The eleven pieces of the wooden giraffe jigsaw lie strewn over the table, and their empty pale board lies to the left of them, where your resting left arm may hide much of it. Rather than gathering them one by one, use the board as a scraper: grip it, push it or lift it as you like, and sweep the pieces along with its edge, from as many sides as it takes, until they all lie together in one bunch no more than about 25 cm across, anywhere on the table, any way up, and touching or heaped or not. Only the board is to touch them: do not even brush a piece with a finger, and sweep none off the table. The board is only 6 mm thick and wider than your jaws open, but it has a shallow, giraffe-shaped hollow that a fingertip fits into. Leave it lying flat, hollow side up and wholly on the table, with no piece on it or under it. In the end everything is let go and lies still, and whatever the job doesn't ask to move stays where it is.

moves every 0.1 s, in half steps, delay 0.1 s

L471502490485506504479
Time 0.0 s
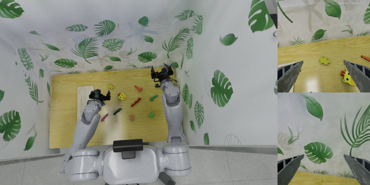C570 R528717381480528594598503520079e554741255 L431751348505560580600502492079e399731227

L442504482471512506479
L448492497485506506489e424438524
L442492496484506512500
L440504479470514510500
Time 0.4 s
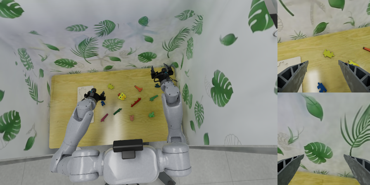C570 R528717381480528594598503520079e554741255 L424751344509571570599502485059e388722230

L444496494484508510500e430404521
L441496492482506512500
L441506477470512510500
L446496494482506510500
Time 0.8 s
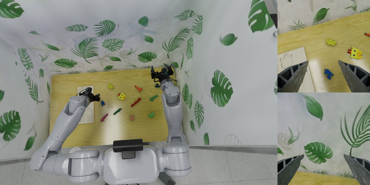C570 R528717381480528594598503520079e554741255 L415752341511583555597503476059e375704235

L443496492482506510500e473408522
L438502481473514506500e475386533
L436492493482506510500
L435492491479506509500e492418525
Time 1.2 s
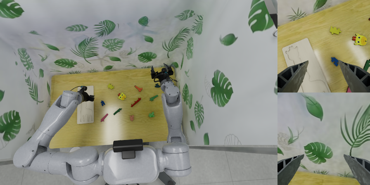C570 R528717381480528594598503520079e554741255 L406753338511591541595503469059e370686240

L427494486472512510500
L435492489479508509500e501416533
L410490481470510512500e508398546
L390488476462514515500e518390559
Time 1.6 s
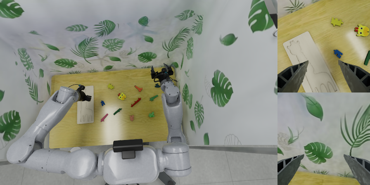C570 R528717381480528594598503520079e554741255 L401754336511595530593500463059e369675246

L398484482470510514500e518406547
L384478480467508518500e523412552
L386480480467510518500e532424561
L436488495482506512500
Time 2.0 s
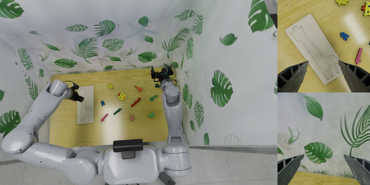C570 R528717381480528594598503520079e554741255 L386754331507599507589497455059e373662255

L449496493481508509500
L440500481471512506500
L451500491483506508500
L478502499496548501500
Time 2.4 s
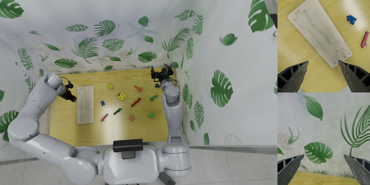C570 R528717381480528594598503520079e554741255 L375753328502600491586493450059e378655265

L496502499499596492500e518476517
L496498497499608492500e513480510
L496496497501608492500
L502498498500606488500
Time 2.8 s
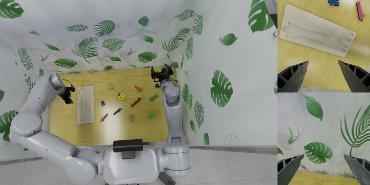C570 R528717381480528594598503520079e554741255 L373753328500599490535490407059e381652268

L502498498500606488500
L498500500501606490500
L500500498502606488500
L501500496499598490500e484516484
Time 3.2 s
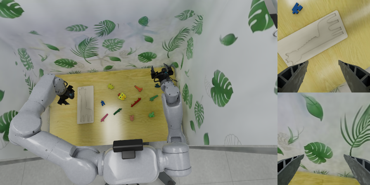C570 R528717381480528594598503520079e554741255 L373753328500599490455491411059e381651267

L502500498499592490500e480524481
L508502501502580488500
L506502499501568490500
L506502499499560492500
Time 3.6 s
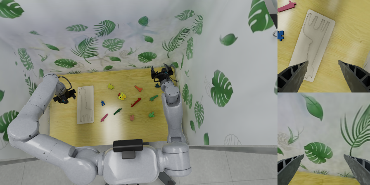C570 R528717381480528594598503520079e554741255 L374754329501600491410497456059e379654265

L489492490496568497500e573418557
L484518488498550500500e558454551
L486548488498530500500e542488546
L485570490500512502500e524516542
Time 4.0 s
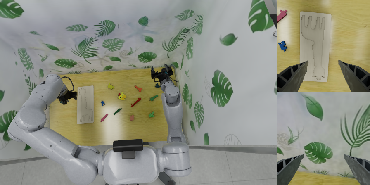C570 R528717381480528594598503520079e554741255 L374757330502600493401501484059e387646273

L491552493
L494550497502500502500
L495562505506500501500
L498570500e510538528
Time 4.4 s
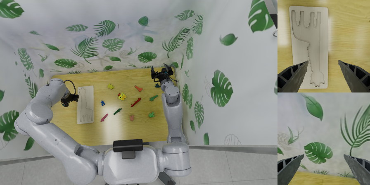C570 R528717381480528594598503520079e554741255 L373769330500600495401499488059e390650278

L498548500502500500500e513526524
L494540499
L496538501502500500500
L500538502
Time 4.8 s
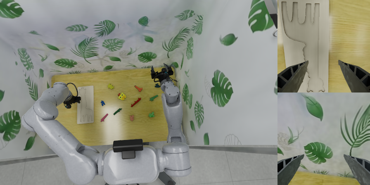C570 R528717381480528594598503520079e554741255 L372779331500600497401500488059e391656282

L500530502502500500500
L500524502
L500518502502500500500
L500516502
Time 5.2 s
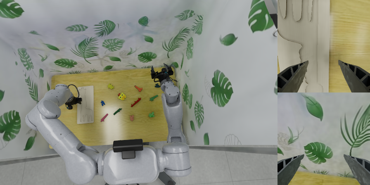C570 R528717381480528594598503520079e554741255 L372785331500600498401500487059e391660284

L500514502
L500514502
L501514504502500500500
L502510502
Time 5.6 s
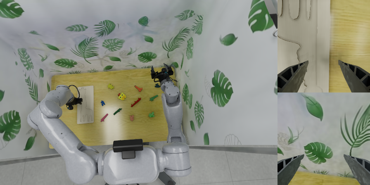C570 R528717381480528594598503520079e554741255 L371787331500600499401500487059e391662284

L500504500
hold
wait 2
L500506500
L498512498
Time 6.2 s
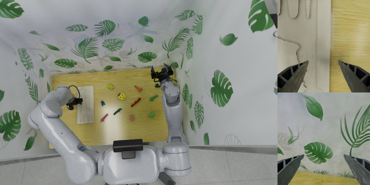C570 R528717381480528594598503520079e554741255 L371788331500600500401500487059e391663285

L499510496
L500510498
L500512498
L501508496
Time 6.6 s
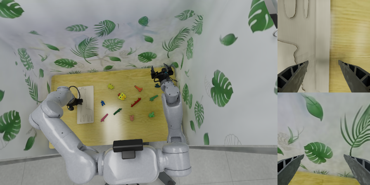C570 R528717381480528594598503520079e554741255 L371791331499600500401499487059e391665285

L500508498
L500512498
L500510498
L502508500
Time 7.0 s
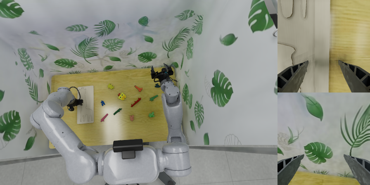C570 R528717381480528594598503520079e554741255 L371793330499600499401499487059e391666285

L502506502
L502508500
L502508500
L502508500
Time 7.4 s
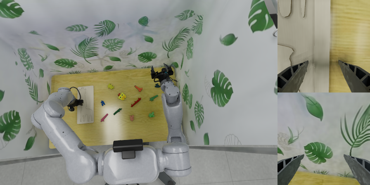C570 R528717381480528594598503520079e554741255 L371794330499600499401499487058e392667286

L502508500
L502508500
L500500500
hold
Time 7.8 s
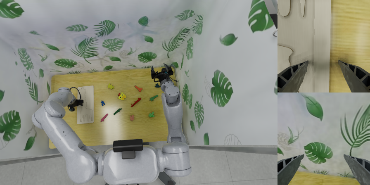C570 R528717381480528594598503520079e554741255 L371795330500600499401500487058e392668286

L500498500
hold
L500500498
L498502498
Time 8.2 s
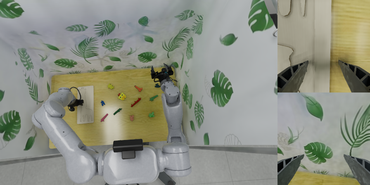C570 R528717381480528594598503520079e554741255 L371795330500600500401500487058e392668286

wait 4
L500502498500500500460
L500502498500500500460
L498500498498500500460
L498500498498500500471
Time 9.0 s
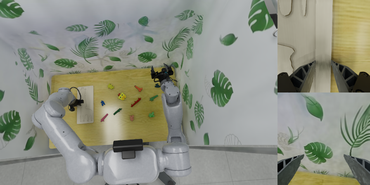C570 R528717381480528594598503520079e554741255 L371795330500600500401500487030e392668286

L500500500500500500471
L500500500500500500471
hold
L520496503
L538494505
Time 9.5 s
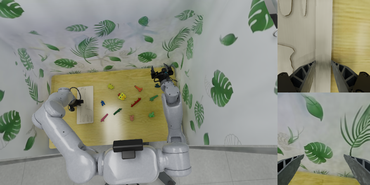C570 R528717381480528594598503520079e554741255 L371795330500600499401500487030e392668286

L563494511500498500490
L576496517502498502490
L570496518
L570496516
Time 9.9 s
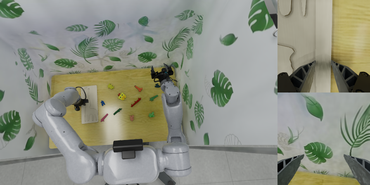C570 R528717381480528594598503520079e554741255 L381795331497600499401497485030e395665288

L572496518500504498490
L568496518
L566496517
L574496520500504500490
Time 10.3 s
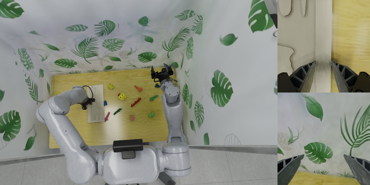C570 R528717381480528594598503520079e554741255 L393795333497600499401497486030e399664291

L570496520500506498490
L568498518502508498490e519500511
L570498516500508498490
L570498516501508496490
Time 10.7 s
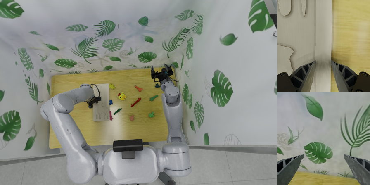C570 R528717381480528594598503520079e554741255 L406794336497600499401497490030e403664294

L566498519500510498490
L570498520500512498490
L566498519500510498490
L564498517500510500490
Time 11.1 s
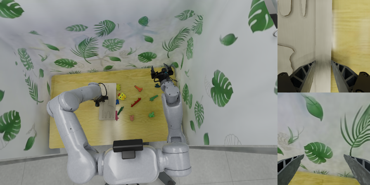C570 R528717381480528594598503520079e554741255 L419794339498600499400498497030e409665297

L572498518500514500490
L568496516500512498490
L567498513502512498490
L571498510502514498490
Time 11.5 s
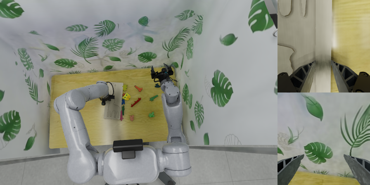C570 R528717381480528594598503520079e554741255 L432794341497600499400497506030e417666300

L570498508500512498490
L568498506500510498490
L572498506500512498490e527510508
L568496506500510498490e523510505
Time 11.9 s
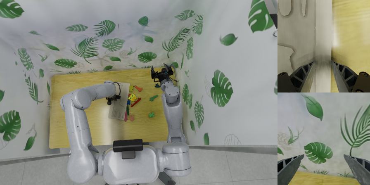C570 R528717381480528594598503520079e554741255 L443794342497600499401497513030e423666302

L568498502500510498490
L575498498500512498490
L569498498500510498490
L569496498500510498490
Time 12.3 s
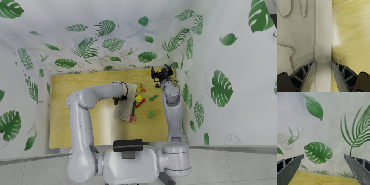C570 R528717381480528594598503520079e554741255 L456794342497600500402497520030e429668303

L567498497500510498490
L567498497500510498490
L540498500500506498490
L535496499500506498490
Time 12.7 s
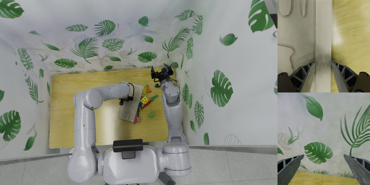C570 R528717381480528594598503520078e554741255 L467794341497600500404497526030e435669304

L533498497
L537498497500504498490
L533498499500504498490
L529496498
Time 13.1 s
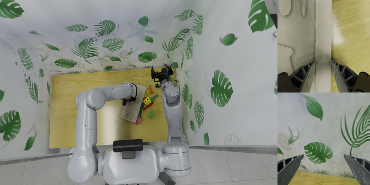C570 R528717381480528594598503520078e554741255 L473794340497600500404497529030e438670304

L525496497498504498490
L520498499
L522498501
L522498499500502498490
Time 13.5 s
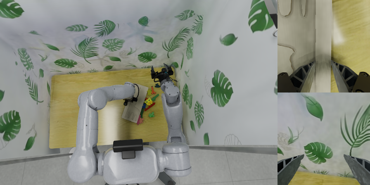C570 R528717381480528594598503520078e554741255 L476794340497600500405497531030e440671304

L518498499
L512498500
L510498501
L510498501
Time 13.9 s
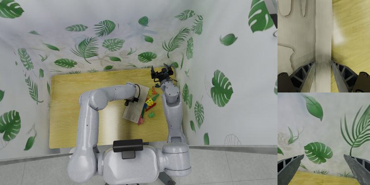C570 R528717381480528594598503520078e554741255 L477794340497600500405497531030e441671304

L508496501
L506498501
L504498503
hold
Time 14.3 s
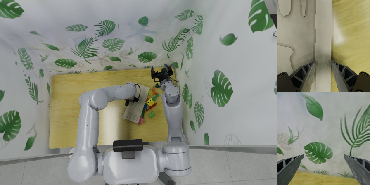C570 R528717381480528594598503520078e554741255 L478794340498600500405498531030e441671304

hold
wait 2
L492500487500494502490
L483500475501486504490
L468500455500476502490
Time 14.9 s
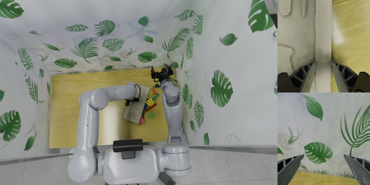C570 R528717381480528594598503520078e554741255 L477794338497600500404497528030e440670304

L462498442500470500490
L459498436500468502490
L463500434498468502490
L467500435498466500490
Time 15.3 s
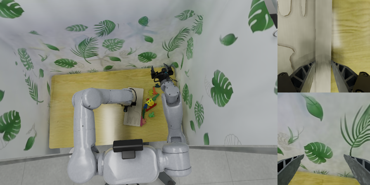C570 R528717381480528594598503520078e554741255 L471794327497600500400497506030e433666304

L470500437498466500490
L475498436498468500490
L477498436500466500490
L483500437498466500490
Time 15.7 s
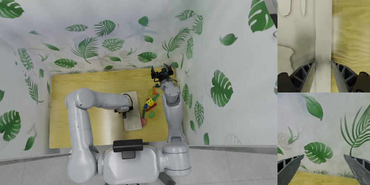C570 R528717381480528594598503520078e554741255 L465794315497600499402497481030e426665302

L487500438498468500490e459514492
L496500441498468500490e465520493
L505502438496466499490
L516500444498466500490
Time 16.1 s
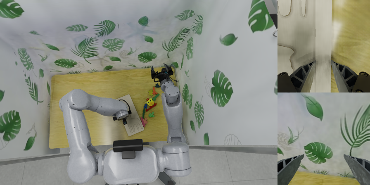C570 R528717381480528594598503520078e554741255 L464794302497600498411497454030e419668301

L524500445498466500490
L532502448498468498490
L537502451498468498490
L545502454498468500490
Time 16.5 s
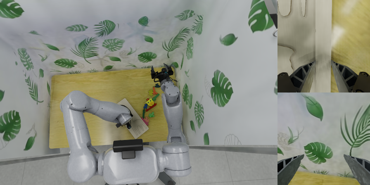C570 R528717381480528594598503520078e554741255 L469794294497600498424497435030e418673301

L551500457498468500490
L558500460498468498490
L564502463498468498490
L568502477498468498490
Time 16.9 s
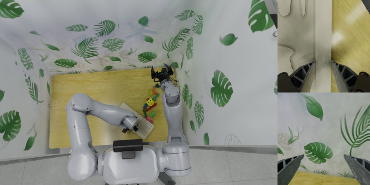C570 R528717381480528594598503520078e554741255 L480794286498600498445497417030e420684301

L572502490498468498490
L569502512498470498490e557510510
L567500530500474500490
L546500535502484500490
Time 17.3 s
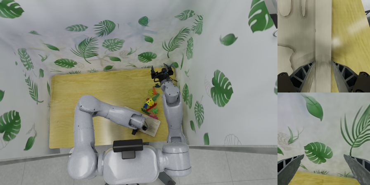C570 R528717381480528594598503520078e554741255 L493794286500600495463496407030e427690301

L539500542502488500490
L537502552500486500490
L532500545500490500490e547470509
L526500548500494500490e551458509
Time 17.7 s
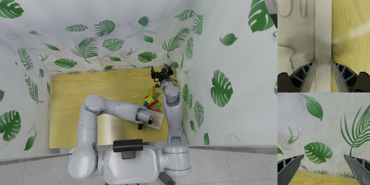C570 R528717381480528594598503520078e554741255 L502794295501600495474495404030e436688302

L523500566504496503490
L518500559504494503490
L513500540
L509502534e534474501
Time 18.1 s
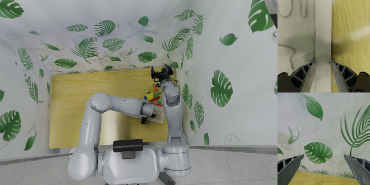C570 R528717381480528594598503520078e554741255 L506794305500600496476496403030e443684303

L492502515e518470503
L472500500
L451500473
L437500463
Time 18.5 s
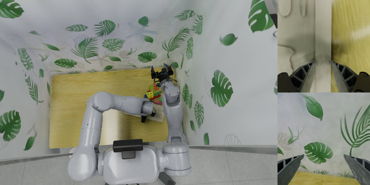C570 R528717381480528594598503520078e554741255 L504794307500600497476497403030e445680304

L448502468e469476502
L450502471e478470501
L447500474
L448500468
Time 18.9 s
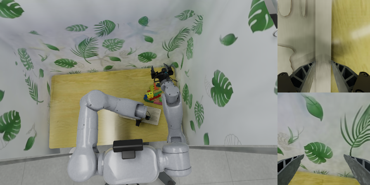C570 R528717381480528594598503520078e554741255 L494794300500600497476497403030e438676304

L468500481
L474500486e500476500
L474500486e502472500
L470500486
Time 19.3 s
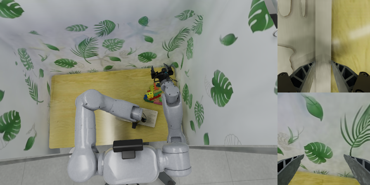C570 R528717381480528594598503520078e554741255 L488794297501600496477497403030e434674304

L478500487
L481500489
L483500492e504484501
L483500492e508480499
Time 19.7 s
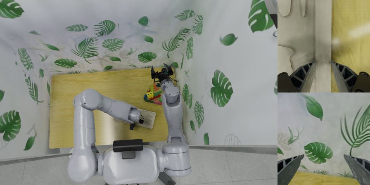C570 R528717381480528594598503520078e554741255 L484794294500600496477497403030e433672304

L481500493
L483500490
L489500492
L494502497
